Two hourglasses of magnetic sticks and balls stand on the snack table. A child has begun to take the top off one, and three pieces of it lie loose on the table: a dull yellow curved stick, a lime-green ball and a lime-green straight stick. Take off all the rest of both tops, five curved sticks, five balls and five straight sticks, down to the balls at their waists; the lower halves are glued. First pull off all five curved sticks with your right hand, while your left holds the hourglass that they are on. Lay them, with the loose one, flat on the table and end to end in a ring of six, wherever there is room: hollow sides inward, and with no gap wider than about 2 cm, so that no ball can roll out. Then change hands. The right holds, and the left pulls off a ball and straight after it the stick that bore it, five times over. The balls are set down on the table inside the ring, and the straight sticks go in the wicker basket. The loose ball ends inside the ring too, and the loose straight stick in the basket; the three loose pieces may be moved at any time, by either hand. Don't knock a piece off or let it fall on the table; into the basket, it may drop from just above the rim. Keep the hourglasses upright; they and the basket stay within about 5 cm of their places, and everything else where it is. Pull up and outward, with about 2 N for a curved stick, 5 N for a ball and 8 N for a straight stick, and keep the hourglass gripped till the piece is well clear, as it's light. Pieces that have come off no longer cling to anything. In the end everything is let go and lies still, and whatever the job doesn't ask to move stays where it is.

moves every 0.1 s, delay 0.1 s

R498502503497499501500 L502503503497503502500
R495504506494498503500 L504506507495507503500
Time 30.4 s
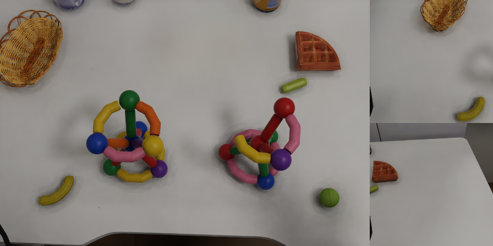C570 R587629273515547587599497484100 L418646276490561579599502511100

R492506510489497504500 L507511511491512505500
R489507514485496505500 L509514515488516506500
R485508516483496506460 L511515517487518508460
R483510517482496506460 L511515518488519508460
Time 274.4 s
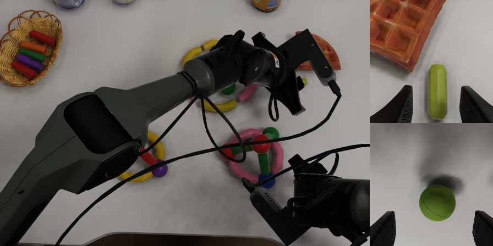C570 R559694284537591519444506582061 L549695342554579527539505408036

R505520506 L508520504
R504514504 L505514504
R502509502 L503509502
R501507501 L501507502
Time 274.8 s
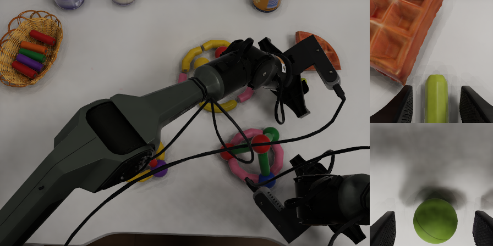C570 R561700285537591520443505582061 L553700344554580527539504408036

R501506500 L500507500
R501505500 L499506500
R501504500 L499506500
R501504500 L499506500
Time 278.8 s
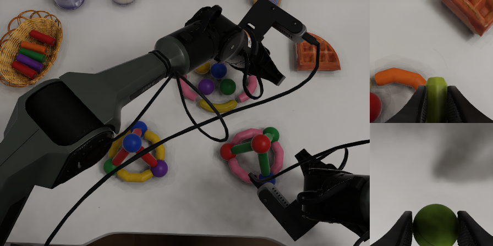C570 R561692286537591520443505582034 L529687350538587532572494431015

L454496508494482501490
L452498507494482501490
L452498506493482501490
L452499505493482501490
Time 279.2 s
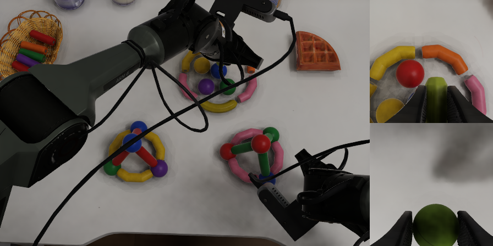C570 R561692286537591520443505582034 L515684353531589534584491447015

L452499505494482501490
L452499505494482501490
L453499504494482501490
R495498506499501502490 L452500504494482501490
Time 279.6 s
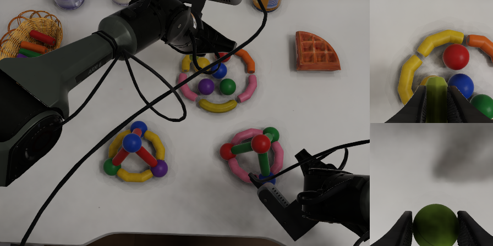C570 R561692286537591520443505582034 L501682355524591534593488465015

R491496512497502503490 L452500504494482501490
R485492521496504505490 L452501504493482501490
R484491527495505505490 L452501504493482501490
R484491530495505505490 L452501503494482501490
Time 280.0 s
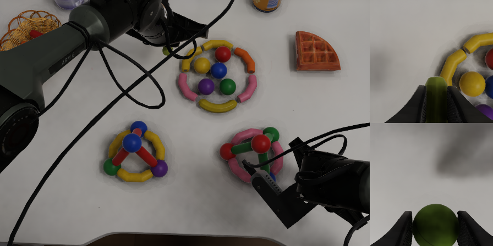C570 R557690291532593518444503583034 L487680357517593533598487485015

R485492531495505505490 L452502503494482501490
R485493532495505505490 L452502503494481501490
R485494532495504504490 L452502503494481501490
R484496532495504504490 L452502502493481501490
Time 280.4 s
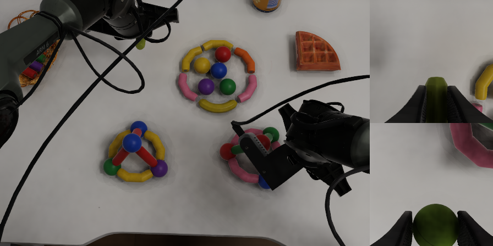C570 R550686302526596513448502586034 L473679359510595531599487506015

R484498532495504504490 L452502502493481501490
R483500532495504504490 L452502503494482501490
R482501532495504503490 L453501504495482501490
R480503532495504503490 L453500505495481501490
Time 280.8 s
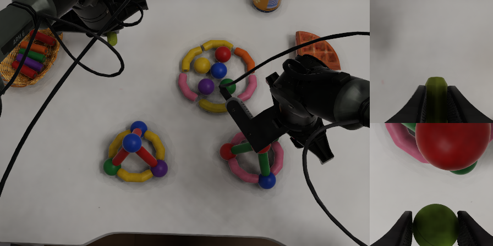C570 R544685314521597509452502587034 L459679361503597526596489527015

R480505532495504503490 L454500505495481501490
R479507531495505503490 L453501504495481501490
R479508530495505504490 L453504502495481501490
R479509530496505504490 L453508501494481501490
